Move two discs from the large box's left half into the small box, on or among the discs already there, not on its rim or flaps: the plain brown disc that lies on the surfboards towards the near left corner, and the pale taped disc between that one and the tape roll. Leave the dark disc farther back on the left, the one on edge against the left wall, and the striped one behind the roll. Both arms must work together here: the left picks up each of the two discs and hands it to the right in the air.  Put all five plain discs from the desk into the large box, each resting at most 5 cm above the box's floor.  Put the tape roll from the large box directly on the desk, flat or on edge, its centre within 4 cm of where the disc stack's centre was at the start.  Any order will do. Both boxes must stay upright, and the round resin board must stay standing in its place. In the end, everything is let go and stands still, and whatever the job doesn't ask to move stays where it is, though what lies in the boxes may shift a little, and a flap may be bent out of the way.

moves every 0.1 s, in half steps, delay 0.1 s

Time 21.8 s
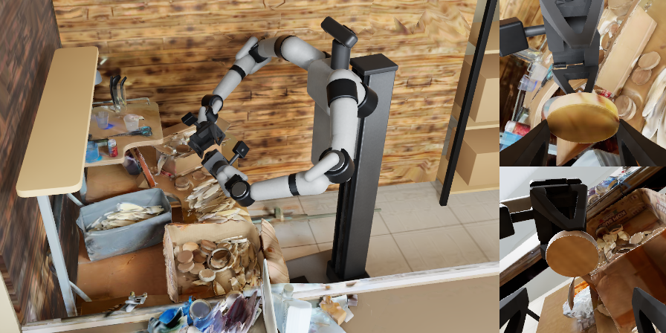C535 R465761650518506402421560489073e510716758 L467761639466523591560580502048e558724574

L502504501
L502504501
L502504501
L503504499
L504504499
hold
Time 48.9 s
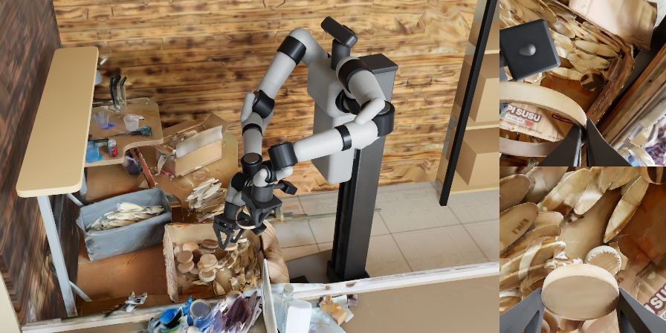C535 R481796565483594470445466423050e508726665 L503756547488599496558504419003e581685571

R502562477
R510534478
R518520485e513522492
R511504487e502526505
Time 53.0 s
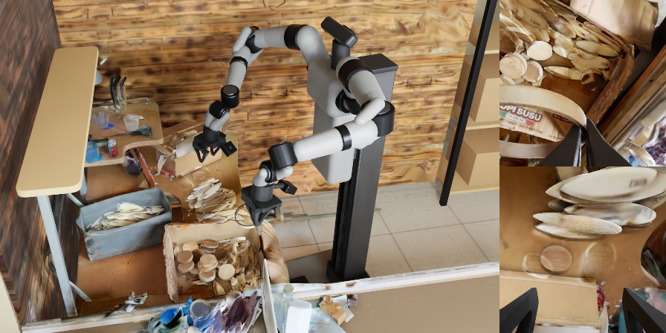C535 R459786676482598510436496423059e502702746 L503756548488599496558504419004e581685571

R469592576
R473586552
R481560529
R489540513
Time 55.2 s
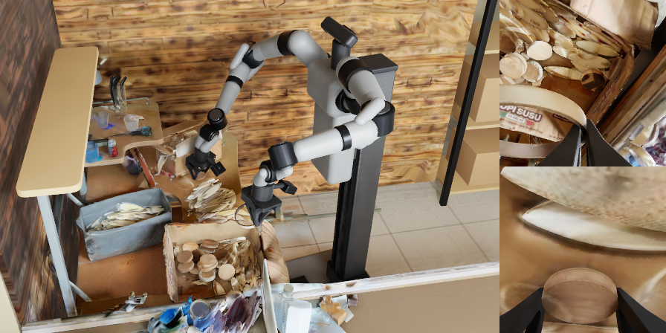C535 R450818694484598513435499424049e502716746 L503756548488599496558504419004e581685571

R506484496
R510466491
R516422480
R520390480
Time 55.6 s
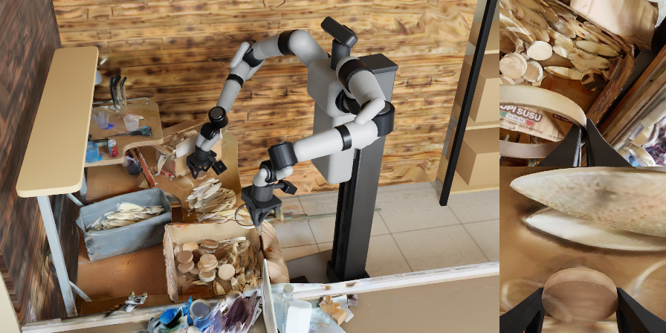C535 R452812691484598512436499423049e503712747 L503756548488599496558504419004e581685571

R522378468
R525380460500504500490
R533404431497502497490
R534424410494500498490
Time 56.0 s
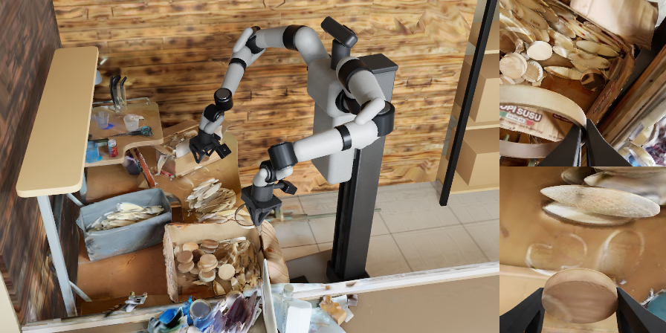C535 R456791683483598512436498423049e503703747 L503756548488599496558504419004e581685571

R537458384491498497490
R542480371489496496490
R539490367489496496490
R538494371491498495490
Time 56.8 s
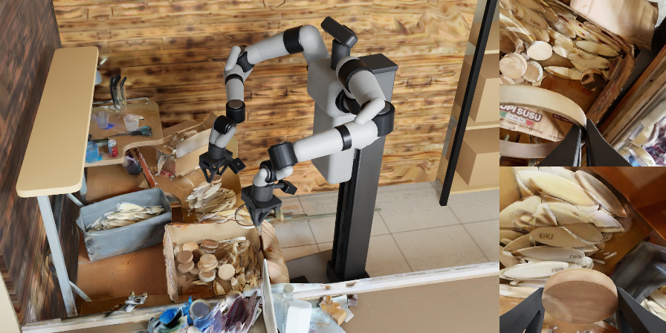C535 R469782634487599498439490422049e492711720 L503756548488599496558504419004e581685571

R538496371491498497490
R538494369489498496490
R540496370489498494490
R540498370491498495490e520510390
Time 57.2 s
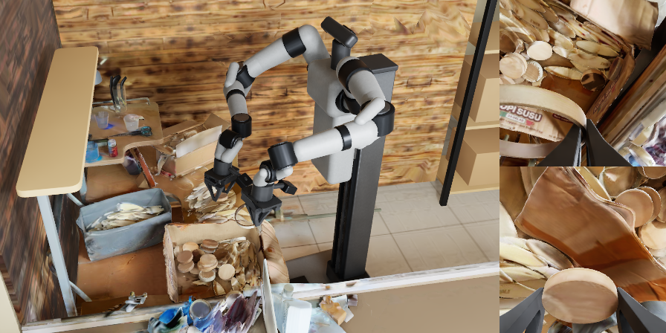C535 R475782608489599490440485421049e492718700 L503756548488599496558504419004e581685571

R531522377491496497490e530518392
R526544380491496497490
R513580416495498496490
R499598442
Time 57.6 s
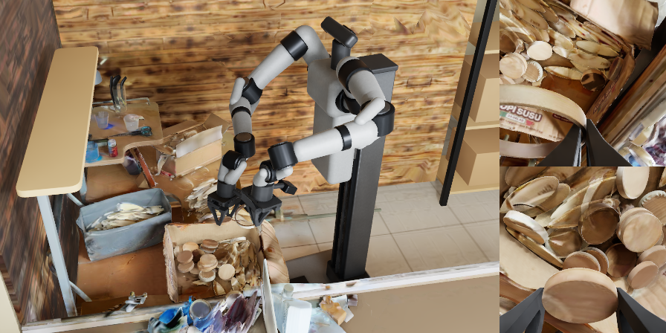C535 R479789585490598485441482421049e498722680 L503756548488599496558504419004e581685571

R495590466
R497574480
R504542484
R509524486
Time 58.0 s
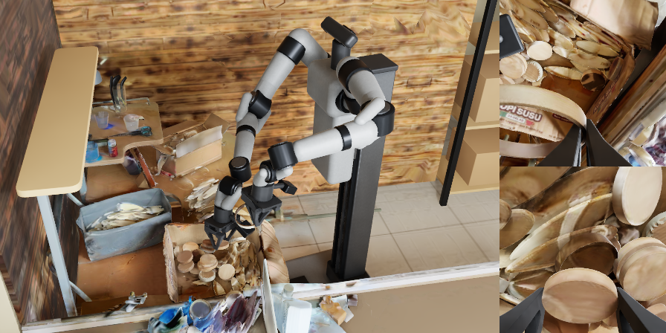C535 R476806580491598485440483422049e505729670 L503756548488599496558504419004e581685571

R505510491
R503504497
hold
hold
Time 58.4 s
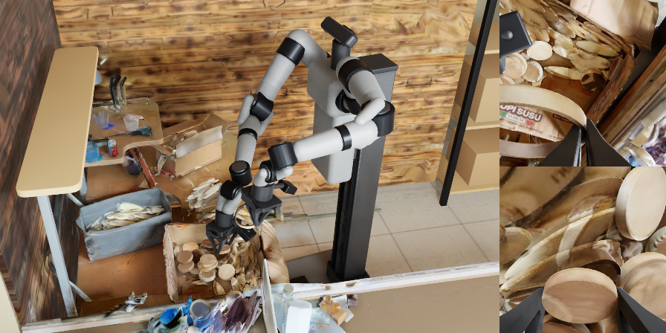C535 R477808579491598485441482421049e507729668 L503756548488599496558504419004e581685571

hold
R501498498500500500514
R501498498500500500512
R500500500500500500511
hold
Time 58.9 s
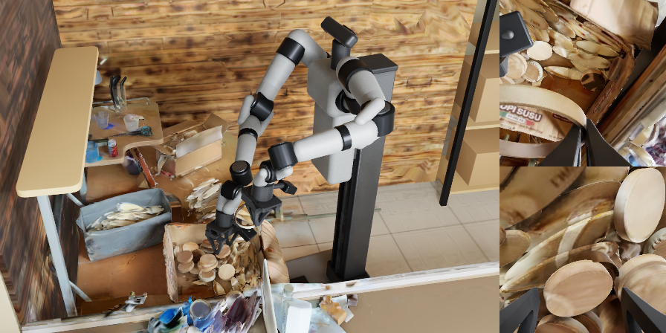C535 R477808579491598484441482421059e507729668 L503756548488599496558504419004e581685571

hold
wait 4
R502480505
R507460509
R512422521
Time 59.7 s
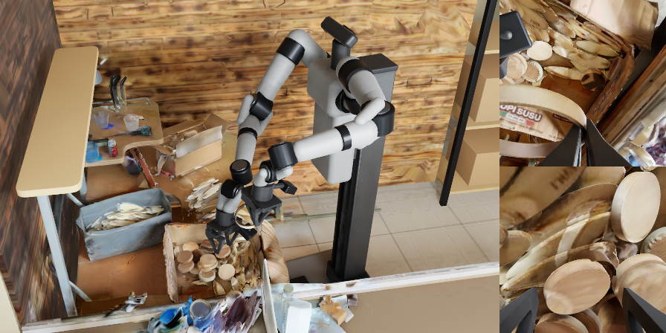C535 R478804578492598483441481421059e504728671 L503756548488599496558504419004e581685571

R516396531
R506388555
R498398578
R478436613507502498500 L489504524
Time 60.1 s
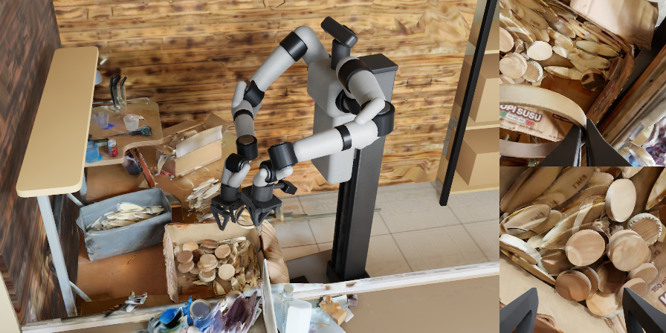C535 R482784584492598481442480421059e498722681 L503756548488599496558504419004e581685571

R467466633509504499500 L479508546499500502497
R459484643509506499500 L465512574499502504497
R462490641510504497500 L454510588496504505497
R465488638508502496500 L447514606496504505497
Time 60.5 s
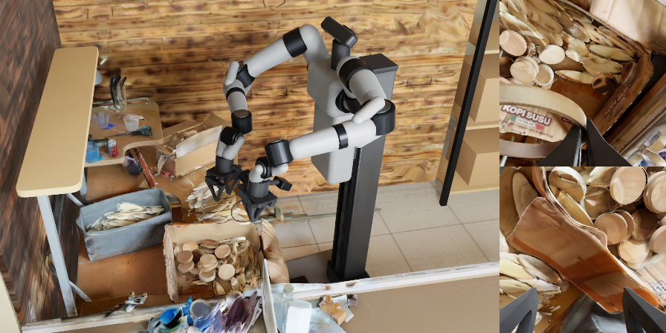C535 R477776608492598485442483421059e492715703 L499758557487599494559503419004e581685572

R469488640507500498500 L443516618497504508497
R468484637507502498500 L442516621497506508497
R465484634505502498500 L443516618496504505497
R465482632 L444518620496504505497
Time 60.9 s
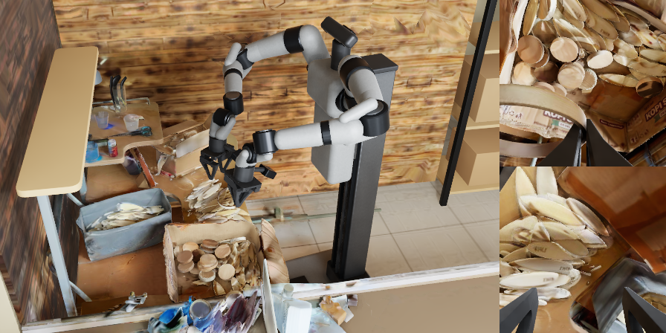C535 R471774635494599489442488419059e493708727 L488762579483598491557503418004e577686572

R467484635504502499500 L445518625496506505497
R467486635507504498500 L445520625496506505497
R465484632505506498500 L443520624496506505497
R464482630503510497500 L445522625496506505497
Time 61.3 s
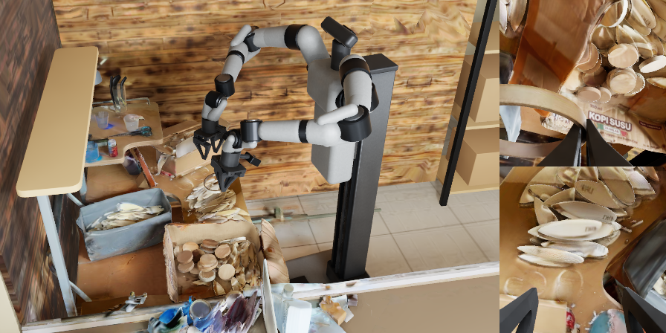C535 R464772662495600492442491419059e502699746 L476766602479597488556502417004e565691574

R462482629503512497500 L448524628499506504497
R460484628506514496500 L448524628499506504497
R455486632506518496500 L445522625496506505497
R455486631504520495500 L447524623496504505497
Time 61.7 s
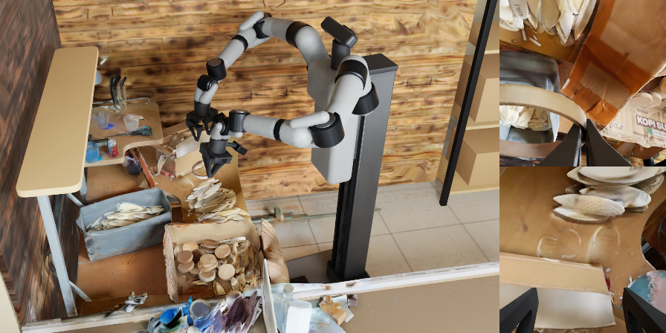C535 R456768687496600495436494423059e513691756 L464770627475596486554502416004e548699580

R457486627504520495500 L448522628496506505497
R462488612504516495500 L448522628497506503497
R472494596504514495500 L448522628497504503497
R485496567502510494500 L448538622496504505497
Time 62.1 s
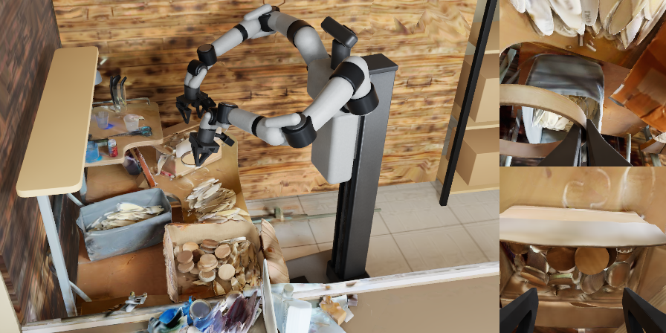C535 R446765710497600498428497431059e519687760 L453775649471594484553501415004e532707595

R492498546502506494500 L451552618498506506497
R499498521 L460584588e459542596
R504500508 L464602564e472546590
R506500502 L475602534
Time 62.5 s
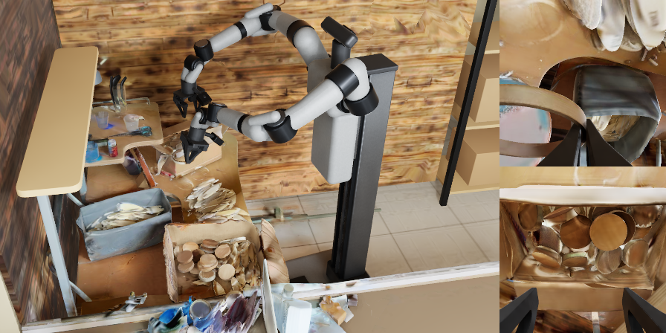C535 R444765718499600500426499433059e520686761 L441791669468593482551501414004e521717615

R506500502 L484594520
R506500502 L491568514
L495544515
L498516516
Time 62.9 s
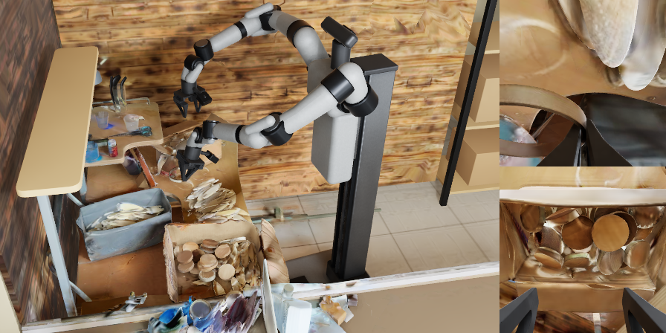C535 R444765719499600500425499434059e520686761 L439806668469593482552500415004e519723623

L499502515
L498498506
L498498506
L499498508
L499498508
L500498506
L500498506
L498498506
L498498506
L500498506
L500498506
L499498504
L499498504
L499500504
hold
L501498504
L500498506
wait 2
L501498504
L501498504
hold
L501518503
L501538503
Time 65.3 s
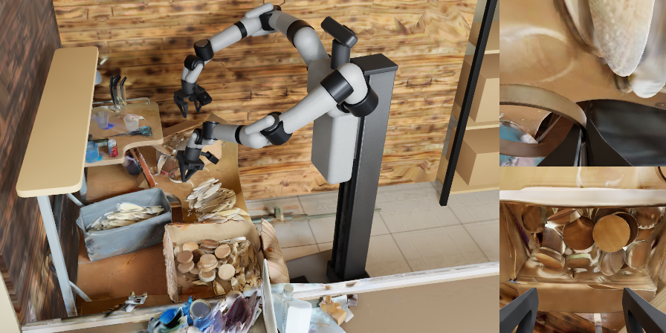C535 R444765719500600500425500434059e520686761 L438807670468593483551501414003e519725625

L505546504
L507542505
L504530508
L502522507
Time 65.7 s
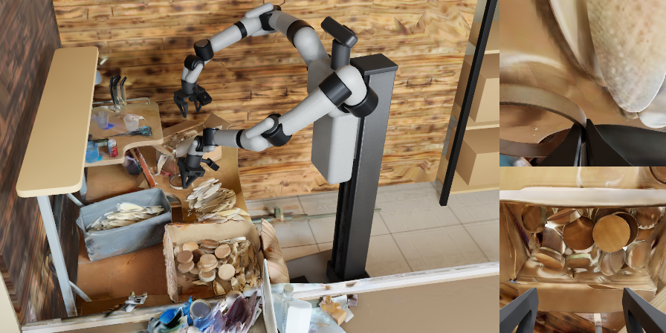C535 R444765719500600500425500434059e520686761 L439815670469593482551501414003e519728628

L501512504498502499522
L501504504500502500522
L501498504500500500516
hold
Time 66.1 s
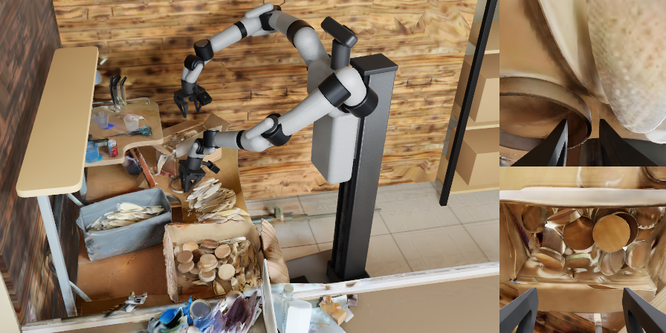C535 R444765719500600500425500434059e520686761 L439817670469593482551500414023e519729630

hold
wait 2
L504480501
L508460503
L513420500
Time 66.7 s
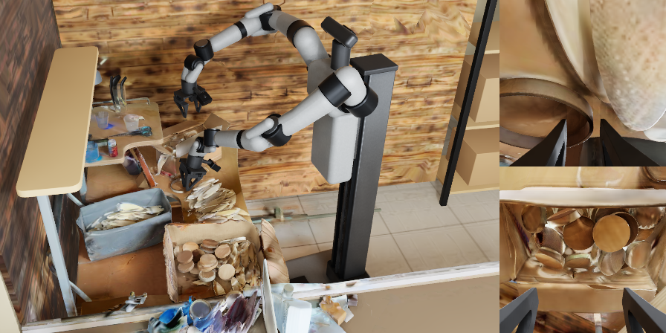C535 R444765719500600500425500434059e520686761 L440815672469594483550501414024e520728628

L521396488501500498500
L535388468506498489500
L547392453512494483500
L541406445512494483500
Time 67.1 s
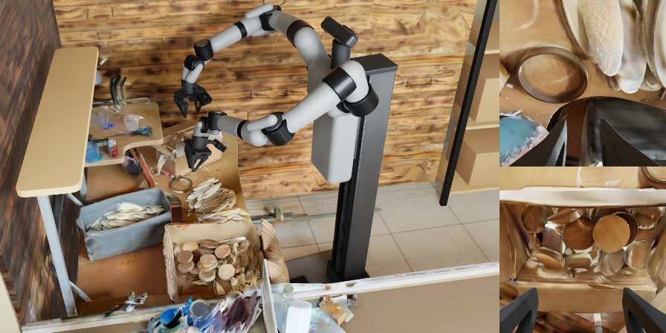C535 R444765719500600500425500434059e520686761 L447794673475596488550503413024e521719616

L540422448511494483500
L530448464507496486500
L520464473505498491500
L509484486e506476489
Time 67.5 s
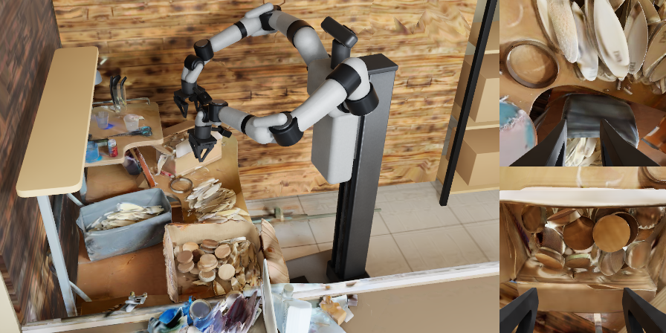C535 R444765719500600500425500434059e520686761 L455780665486599495553503415024e525712603

L503494497e501482498
hold
hold
hold
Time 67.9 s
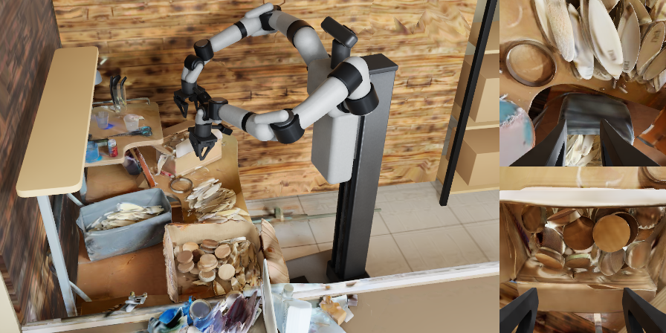C535 R444765719500600500425500434059e520686761 L455778664486599495553503415024e526709602

hold
hold
hold
hold
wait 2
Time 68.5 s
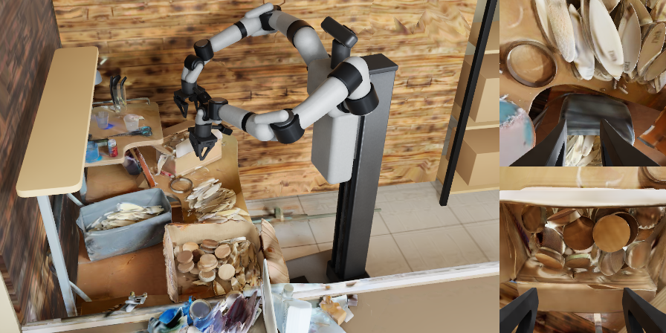C535 R444765719500600500425500434059e520686761 L455778664486599496553504415024e526709602

hold
hold
hold
hold
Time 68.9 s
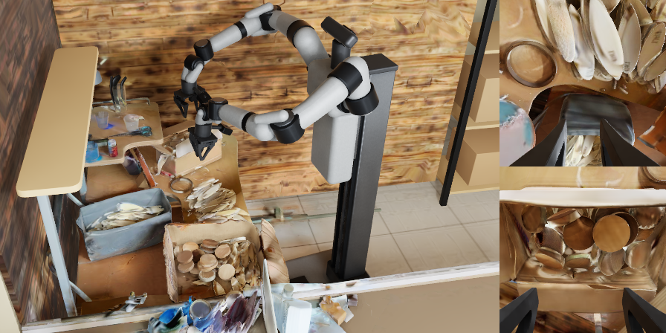C535 R444765719500600500425500434059e520686761 L455778664486599496553504415024e526709602

done
